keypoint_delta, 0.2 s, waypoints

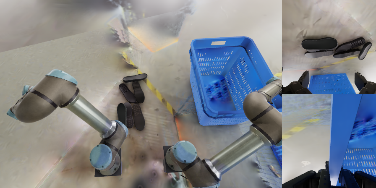R 1010 977 670, 2 76 65, -100 5 -2, 16. L -521 1040 586, 70 69 19, -14 -12 98, 87. Camera 1458, -1 85 52, 100 1 0

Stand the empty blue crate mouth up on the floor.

R507503501487500499509499500 L500500500499499505501501496
